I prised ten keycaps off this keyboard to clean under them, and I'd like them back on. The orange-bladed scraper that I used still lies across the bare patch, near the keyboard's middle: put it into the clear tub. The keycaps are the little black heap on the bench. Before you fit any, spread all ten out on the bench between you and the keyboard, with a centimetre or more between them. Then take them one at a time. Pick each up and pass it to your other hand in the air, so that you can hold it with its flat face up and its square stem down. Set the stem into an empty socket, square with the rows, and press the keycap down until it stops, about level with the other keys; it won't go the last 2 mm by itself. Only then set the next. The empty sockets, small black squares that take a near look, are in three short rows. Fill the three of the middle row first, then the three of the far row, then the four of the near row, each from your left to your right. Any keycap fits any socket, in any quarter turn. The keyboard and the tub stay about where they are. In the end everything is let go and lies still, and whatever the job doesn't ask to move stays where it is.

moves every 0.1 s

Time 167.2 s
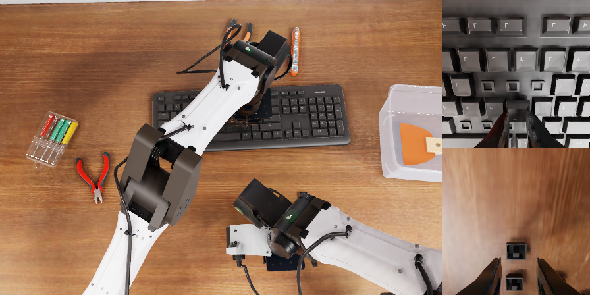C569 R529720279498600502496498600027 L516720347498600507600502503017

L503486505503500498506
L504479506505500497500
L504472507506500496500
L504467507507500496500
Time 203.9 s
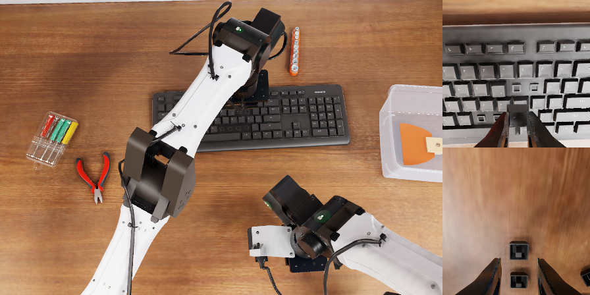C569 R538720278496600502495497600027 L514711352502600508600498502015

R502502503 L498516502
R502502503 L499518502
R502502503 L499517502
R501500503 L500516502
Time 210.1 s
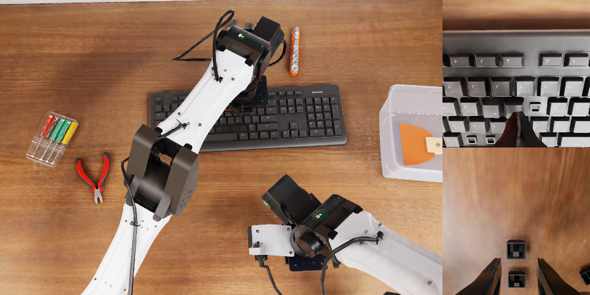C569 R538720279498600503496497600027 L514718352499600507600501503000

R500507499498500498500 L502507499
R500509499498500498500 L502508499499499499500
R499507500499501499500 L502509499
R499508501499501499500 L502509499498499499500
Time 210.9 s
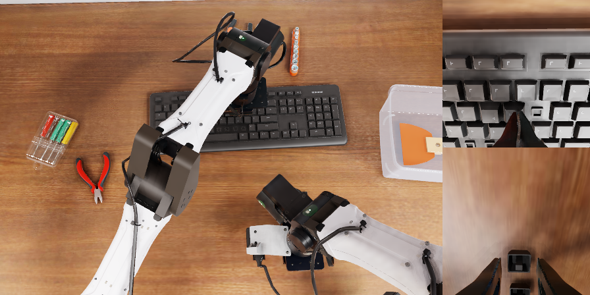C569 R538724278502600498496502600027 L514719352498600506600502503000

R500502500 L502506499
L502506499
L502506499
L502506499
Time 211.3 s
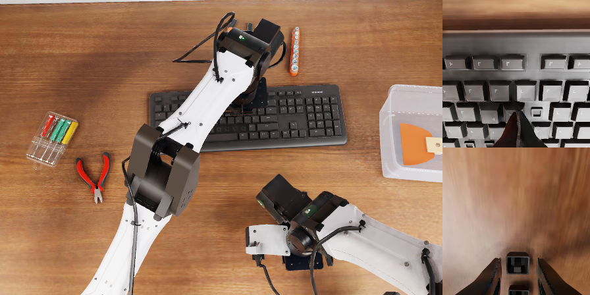C569 R538725279501600499497501600027 L514719352498600507600502503000

R501501499 L501506498
R502502499 L501506498
R502501499 L501505498
R502501499 L501505498
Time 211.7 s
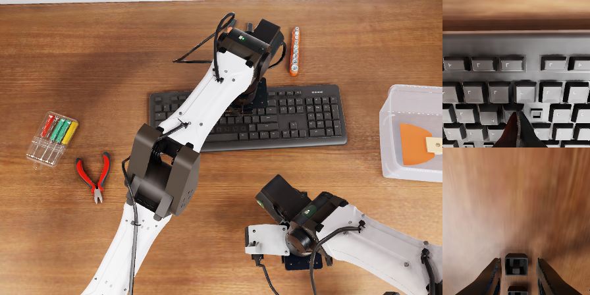C569 R538725279501600499497501600027 L514720352498600507600501503000

R502501498 L501505498
R502501498 L501505498
R502501498 L501505498
R502501498 L501505498
R502501498 L501505498
R502501499 L501505498
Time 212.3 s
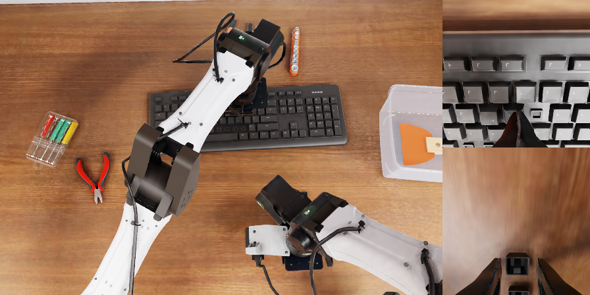C569 R538725279502600499497501600027 L514720352498600507600501503000

L501505498
L501504498
L501505498
R500500500499500500485 L502490501501500498500
R500500500499500500485 L504475503504500497500
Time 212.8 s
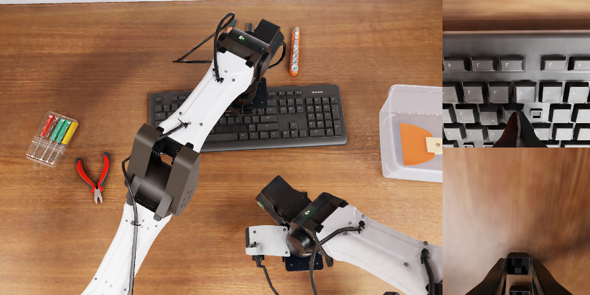C569 R538725278502600499497501600018 L514720352498600507600501503000

R500500500499500500493 L505469504506500496500
L505456504508500493527
L504442503511500491527
L502439494510499484515
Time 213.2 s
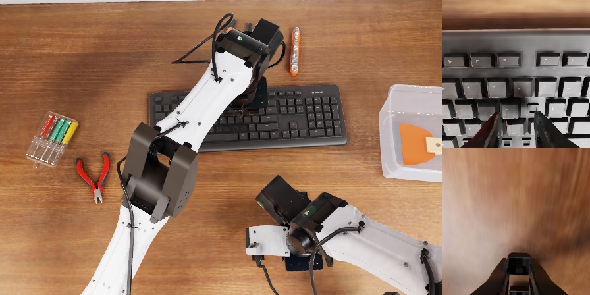C569 R538725278502600499497501600016 L515717352502600509600497503026

R499500500500499500507 L500439487510499478500
R493493507502499503500 L496445478507499474500
R487487513505500506500 L492453475504499473500
R485477514505500507500 L493458472502500472500
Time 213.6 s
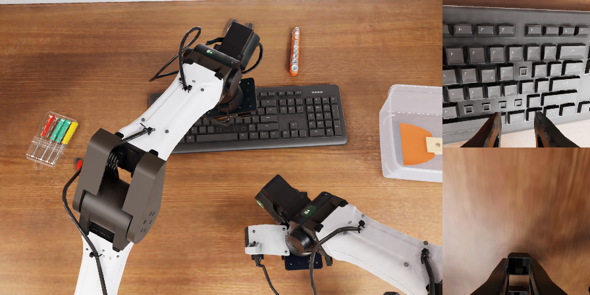C569 R537724279501600500496500600016 L513709346525595516596474504026

R486469512504500508500 L496460471502501472500
R484468512503500516500 L498458470503501471500
R482470513503500522500 L499457471504501470500
R481472511501499526500 L499457471503501470500
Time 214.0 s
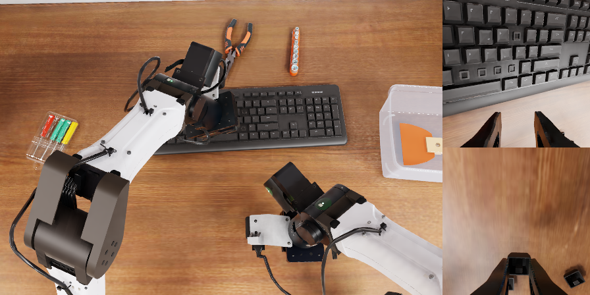C569 R535717282489599501498499600016 L510705337550585517586449505026

R478472508500498528500 L499458470503501471500
R476472508500497529500 L499459470503501471500
R476472506500497530500 L498459469502501470500
R477471505500497530500 L498459470502501470500
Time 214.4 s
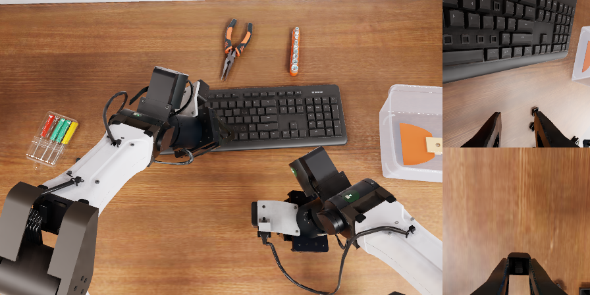C569 R530710286463593501499499600016 L507700328571568520569427505026

R477471504499497530500 L497461470502502470500
R478472502499496529500 L498462470501502471500
R479472501499496530500 L498463469501503471500
R479471500499496530500 L498464470500503471500
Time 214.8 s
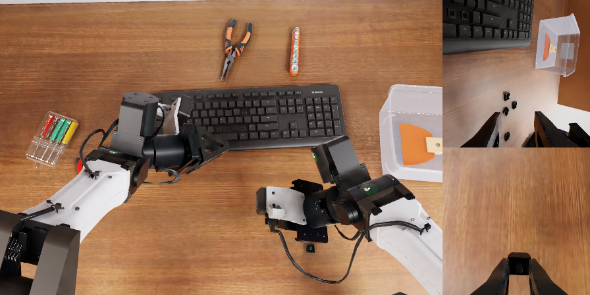C569 R525703289440580501499499600016 L505695321587544523545411502026

R480471499498496530500 L496466470499503471500
R480470499498497530500 L494468465497505473500
R481471499497497530500 L492469460495506475500
R483474497496497527500 L491468456495510480500
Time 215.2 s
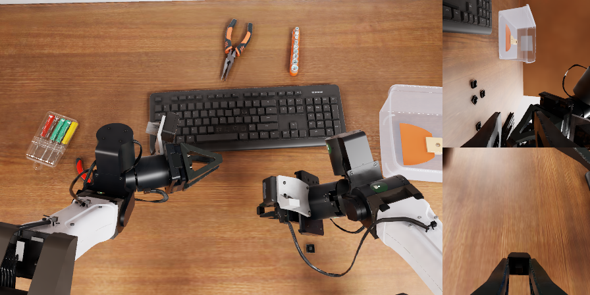C569 R519695292420560501498496600016 L503689312596519522520402499026

R486477496495497524500 L490469454494513484500
R488478496494498522500 L490468455497515487500
R488477497494499523500 L496469459500515488500
R487475498493499525500 L502472463501514489500
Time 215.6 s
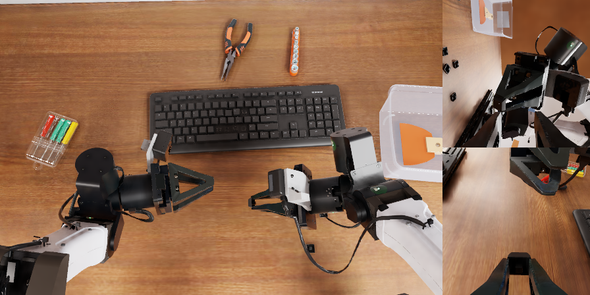C569 R515689294408540501498491600016 L500681300599505511505400496026

R488476496490498526500 L510481475497510493500
R489478493486497525500 L516493486491507497500
R494487489483497517500 L515495493493504499500
R494492486479496512500 L509493498
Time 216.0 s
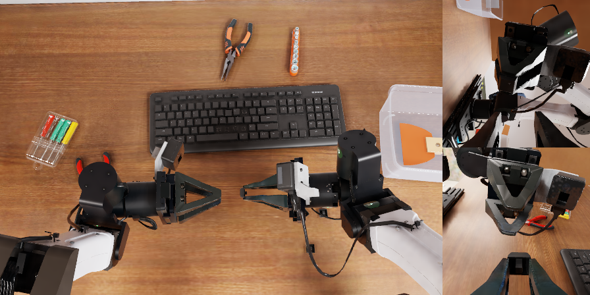C569 R512683296402518501499487599016 L503680295600501503501400502026

R493493489483497509500 L504492501
R492494491484497507500 L503492502
R492497490484497505500 L502492501
R492497492487498505500 L503492501503500499500
